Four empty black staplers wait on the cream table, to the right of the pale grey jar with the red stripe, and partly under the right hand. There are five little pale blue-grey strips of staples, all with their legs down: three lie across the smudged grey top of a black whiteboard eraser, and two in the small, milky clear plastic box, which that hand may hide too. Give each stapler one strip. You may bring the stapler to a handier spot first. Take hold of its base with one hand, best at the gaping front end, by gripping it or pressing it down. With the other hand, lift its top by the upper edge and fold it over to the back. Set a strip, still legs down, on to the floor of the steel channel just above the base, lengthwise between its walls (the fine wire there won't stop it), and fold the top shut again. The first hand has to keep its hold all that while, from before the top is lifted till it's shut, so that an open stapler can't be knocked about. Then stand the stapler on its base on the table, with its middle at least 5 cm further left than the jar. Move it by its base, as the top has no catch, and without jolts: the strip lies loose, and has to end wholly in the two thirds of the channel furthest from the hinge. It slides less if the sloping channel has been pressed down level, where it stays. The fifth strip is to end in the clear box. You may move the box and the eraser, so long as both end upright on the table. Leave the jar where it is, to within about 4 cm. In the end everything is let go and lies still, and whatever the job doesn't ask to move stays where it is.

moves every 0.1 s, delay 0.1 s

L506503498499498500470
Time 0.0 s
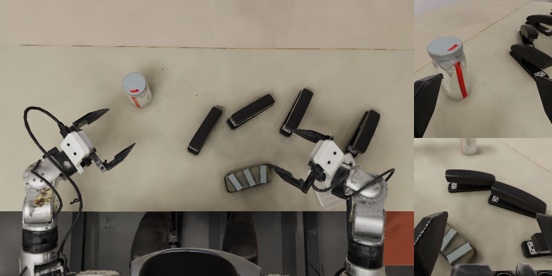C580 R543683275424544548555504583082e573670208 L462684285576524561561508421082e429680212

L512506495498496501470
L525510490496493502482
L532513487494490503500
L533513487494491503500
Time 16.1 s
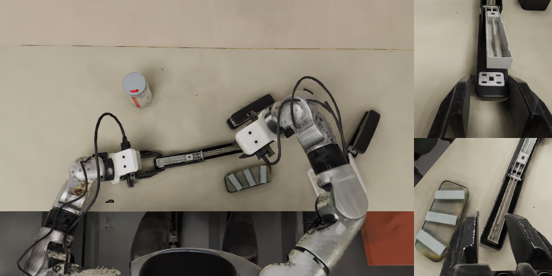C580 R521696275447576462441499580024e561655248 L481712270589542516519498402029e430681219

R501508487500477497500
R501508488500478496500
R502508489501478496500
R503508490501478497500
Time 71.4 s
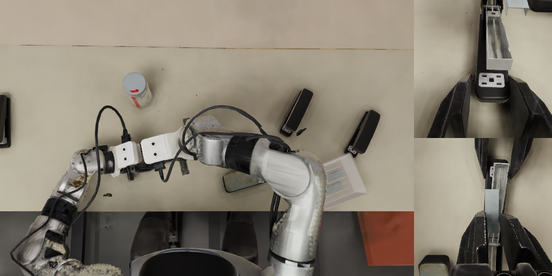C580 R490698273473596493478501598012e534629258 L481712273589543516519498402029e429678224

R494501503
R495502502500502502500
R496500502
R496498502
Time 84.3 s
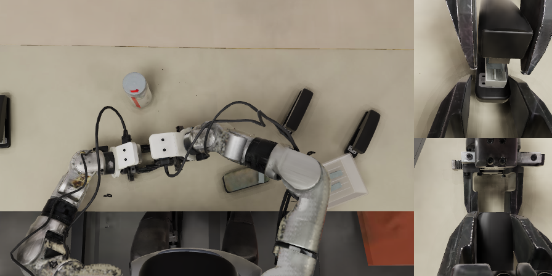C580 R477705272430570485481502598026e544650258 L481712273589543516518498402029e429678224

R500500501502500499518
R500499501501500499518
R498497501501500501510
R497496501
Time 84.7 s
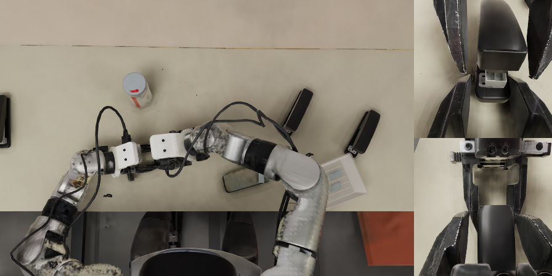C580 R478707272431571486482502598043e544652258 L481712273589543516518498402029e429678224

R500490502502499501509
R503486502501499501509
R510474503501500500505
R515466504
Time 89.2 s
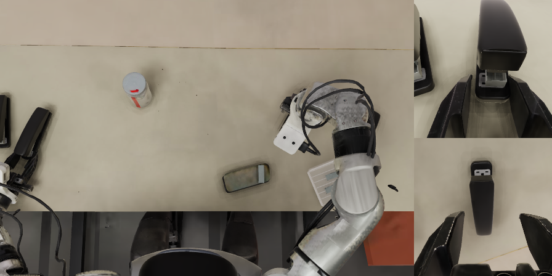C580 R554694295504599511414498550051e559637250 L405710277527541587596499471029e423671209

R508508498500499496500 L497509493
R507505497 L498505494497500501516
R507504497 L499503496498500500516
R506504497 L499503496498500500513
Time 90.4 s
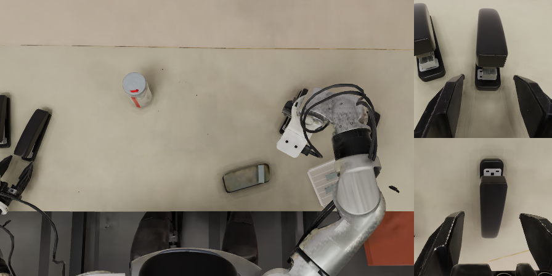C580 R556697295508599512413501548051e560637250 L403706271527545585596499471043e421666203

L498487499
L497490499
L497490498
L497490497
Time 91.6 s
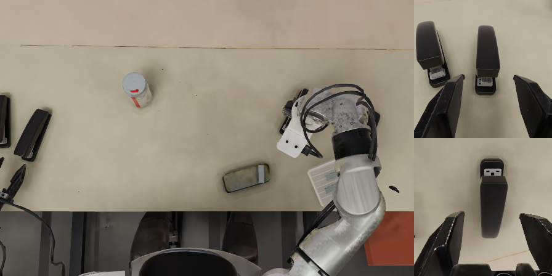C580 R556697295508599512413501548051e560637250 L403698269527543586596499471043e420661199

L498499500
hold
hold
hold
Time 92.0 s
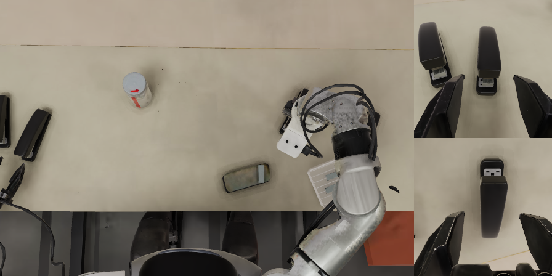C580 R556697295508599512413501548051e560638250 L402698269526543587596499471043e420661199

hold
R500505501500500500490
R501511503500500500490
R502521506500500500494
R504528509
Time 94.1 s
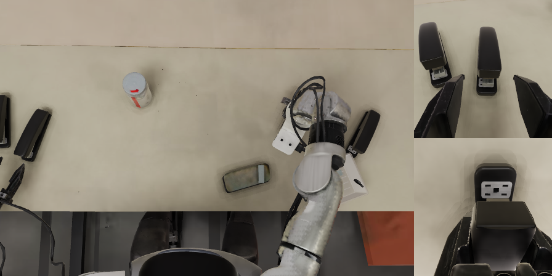C580 R557713298506599511412500547029e549650257 L402698269526542587596499471043e420661199

R483487495500507501490e529484486
R465489493502511502490e528486485
R450492492503514504490
R446495488502515504490
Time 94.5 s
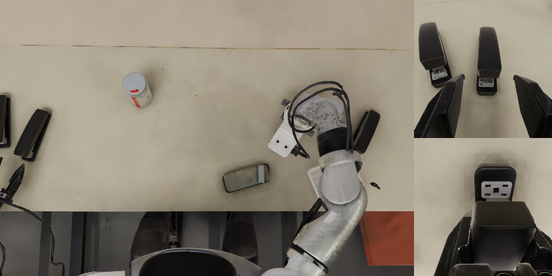C580 R555710295511599510417504556029e557646253 L402698269526542587596499471043e420661199

R455495489501514503490
R458495489501515503490
R458494489502516503490
R459494490502514503490
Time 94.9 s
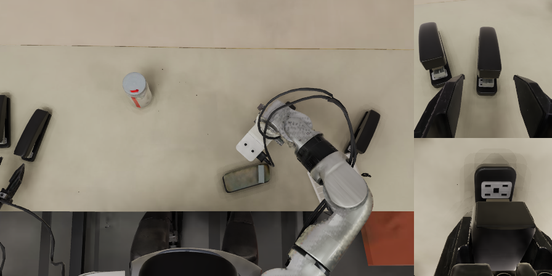C580 R541710290513599508429503570029e558645252 L402698269526542587596499471043e420661199

R459494489502515502490
R458494489502516502490
R461494489502515502490
R462494489502515502490
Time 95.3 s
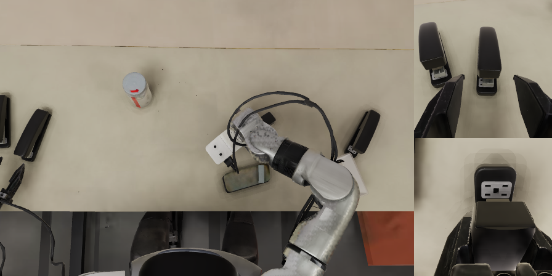C580 R527710286514599507442502581029e553646255 L402698269526542587596499471043e420661199

R461494488502516502490e475510509
R462494488501515502490e474510508
R463494489502515502490
R463494490502516502490
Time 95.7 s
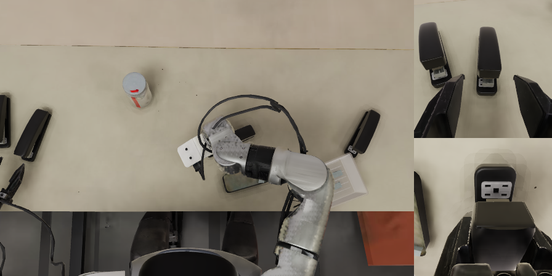C580 R514710280514599504458503591029e544649258 L402698269526542587596499471043e420661199

R465495490502515502490
R466495490502516502490
R465496490502516501490
R474503493502511502490
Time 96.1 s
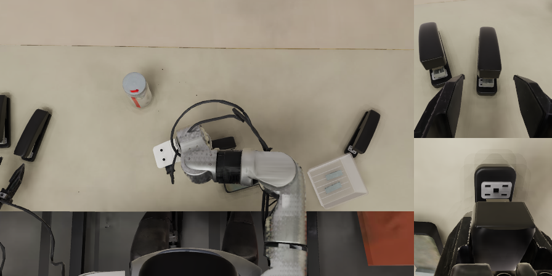C580 R502709276515599502474502597029e532653260 L402698269526542587596499471043e420661199

R487509499502507502490
R496510502501503501490
R494507501
R495503502
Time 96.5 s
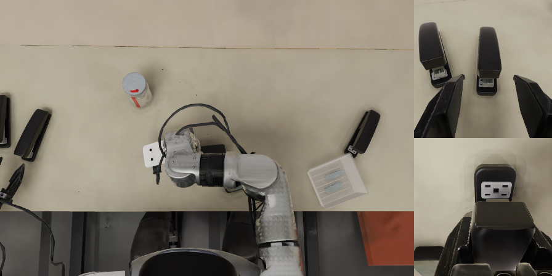C580 R498713275515599500484502599029e526656259 L402698269526542587596499471043e420661199

R496501501
R496501500501498502517
R496501499501498502517
R496500499501498501514
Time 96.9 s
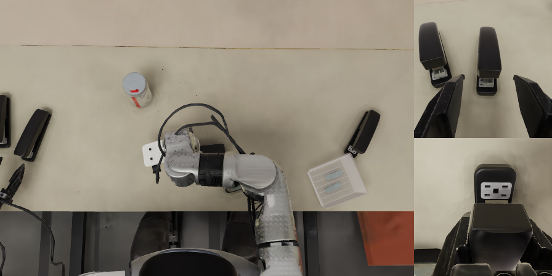C580 R498713275515599501483501599037e526656259 L402698269526542587596499471043e420661199

R496500498
R496492499 L507500500500503500509
R497485499500499502500 L515500500500506500509
R499476499499499506500 L530500501500512500505
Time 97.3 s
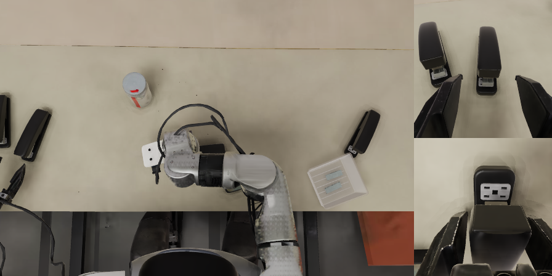C580 R498713275515599502482501598045e526656259 L402698269526543587596499471047e420661199

R501471500498501510500 L540500503500516501500
R499473499498500511500 L538500502500516501500
R497475498498499513500 L539501502500516500500
R497475499498499514500 L542501502500517500500
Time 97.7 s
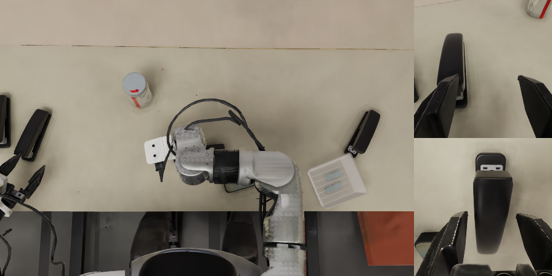C580 R498704275504600500483501599045e533651260 L414698270540542581590499456051e420660198

R497478499498499514500 L540502501500517500500
R495485498497499515500 L541502500500518501500
R494491499496499516500 L543502500500518501500
R494493500497499515500 L541502500500517501500
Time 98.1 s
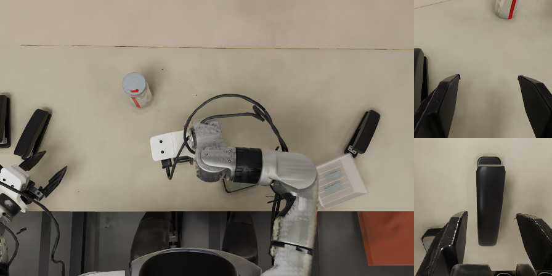C580 R499698275488599497483501599045e540651259 L427698270555542572580498440051e420660199

R493492501498499515500e517504495 L542502501500517500500
R493492501499499516500e517505494 L543502501499518500500
R494493500498499515500 L541502499499517500500
R493493499498499516500 L541503498498517500500
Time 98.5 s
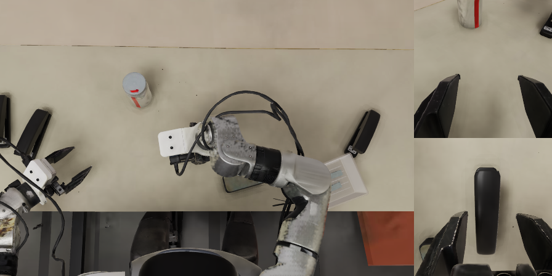C580 R498697276472596494484501599045e547654257 L441698271568542560567499426051e419661202

R493492500498499516500 L543503498499517500500
R494492501499499515500 L540503499499516501500
R494492501499499515500 L541504498499517501500
R494492502498499516500 L543504498499518501500
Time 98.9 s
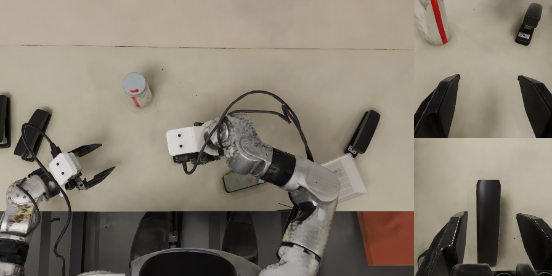C580 R497696275456590491483502599045e551658254 L454698272578542547552499415051e419663207

R494492502498500515500 L540504497499517500500
R495492502499500514500 L536505495498515500500
R496492502500500512500 L532504495498513500500
R496493502500500511500 L528503496498512501500
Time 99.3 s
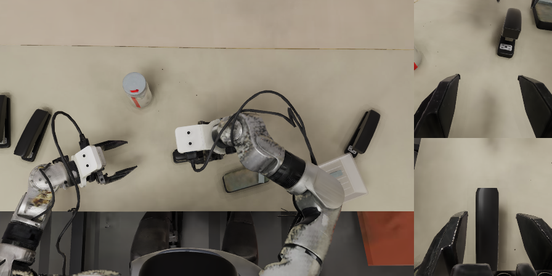C580 R496696275443581489483502599045e554661251 L467698273585542533536499407051e420666214

R496493501500500509500 L524503496499510501500
R497494501499500507500 L520502496499509500500
R498494501500500506500 L516501497500507500500
R498495501500500505500 L513500498500506500500
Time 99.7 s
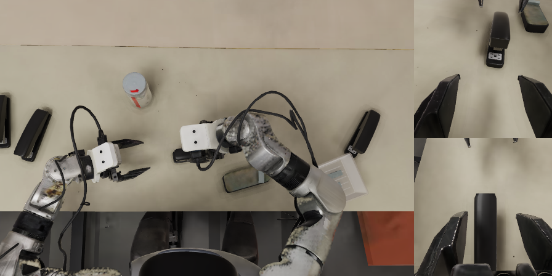C580 R495695276436576488483501599045e555663249 L474699272588542524527498404051e421669218

R498495500500499505500 L512501498500505500500
R498495500499499504500 L512500498501506500500
R498496499499500504500 L512500498501505500500
R498496499499500504500 L512500499501505501500
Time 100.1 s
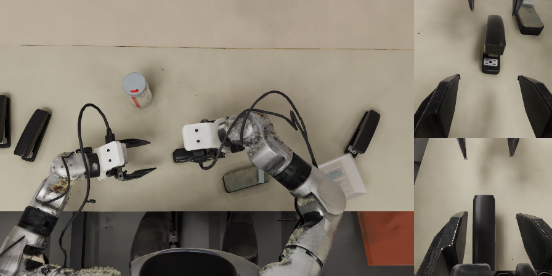C580 R495695276433574488483501599045e556664249 L477699272589542519522498403051e422670220

R498496499500500504500 L509500499500504501500
R498495500500500503500 L507499498501503500500
R499496500 L505499498
R499497500 L504498498
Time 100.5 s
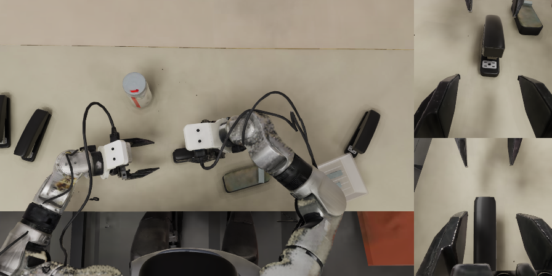C580 R494694276431572487483501599045e556665248 L479699272589543517521497402051e423670221

R499498500 L504498499
L504497499
L504498499
L503498499
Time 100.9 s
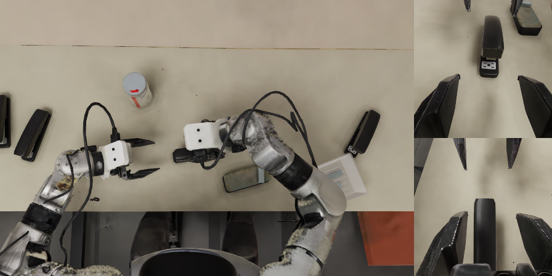C580 R494694276431571487483501599045e556665248 L479699272589542517520498402051e423671221

hold
hold
hold
hold
L505505501500501500490
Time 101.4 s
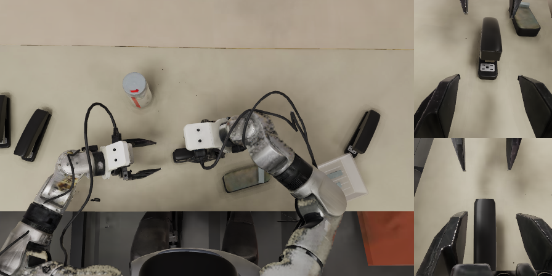C580 R494694276431571487483501599045e556665248 L480699272589542516519498402051e423671222

L510510501500501500490
L517520503499501501494
L521527504
R495506498500500500493 L523530505499501501500
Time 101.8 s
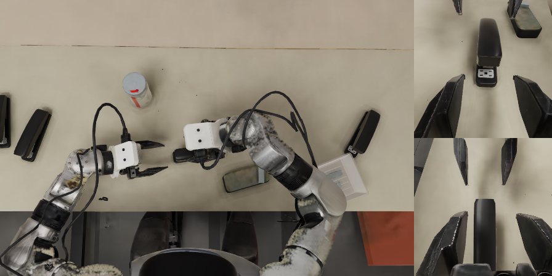C580 R494694276431571487483501599045e556665248 L485702272590541515517499401042e426674223

R490513495500500500493 L521531504
R486524492 L515525502
R484530491 L510520501
R488528494 L504512500
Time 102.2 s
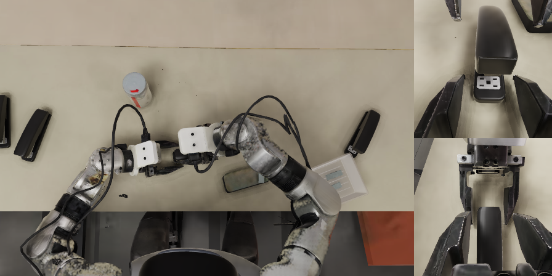C580 R490698274430570487483502599039e554667248 L492711273590541513516498401042e432680227

R493523498 L502506501
R498514499 L500503500
R499508499 L500502500
R500504498 L500502500499500501460
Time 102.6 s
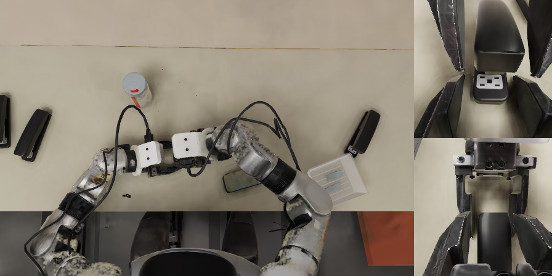C580 R488704273430570487483501599039e552671247 L493713273590542513516498401042e433681227

R500503499 L500502500499500501460
R500503498500500499483 L500502499499500501473
R499503498500500499483 L500502499499500500472
R499502499500500499491 L500502499499500500472
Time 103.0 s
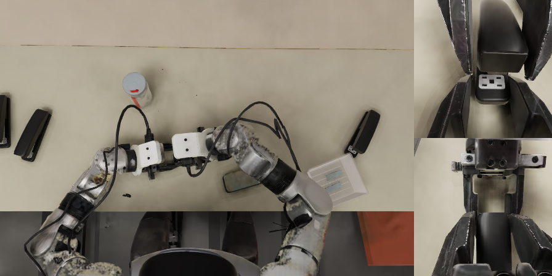C580 R488705273430570488483501599029e552671247 L493713274590542514516499401029e433681227

R499501499
R500502499
hold
R502496499500499500506
R505490500
R511479501
R517469504
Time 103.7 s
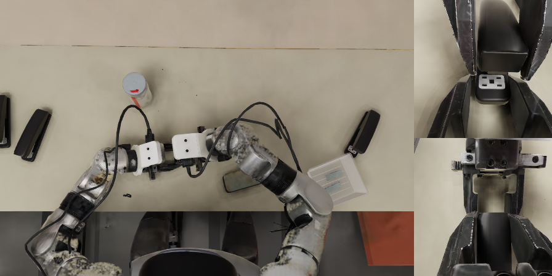C580 R489704273431571488483500599026e553670247 L494713273590541513515498401029e433681227

R524465506 L497501500
R528466506 L497501500
R522475505 L497501500
R525479506 L498501500
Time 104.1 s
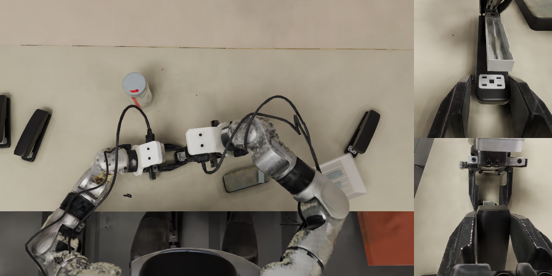C580 R496694274431571488483500599026e558665246 L494713273590541513515498401029e433681227

R531480507
R527483506
R529489507
R534492508
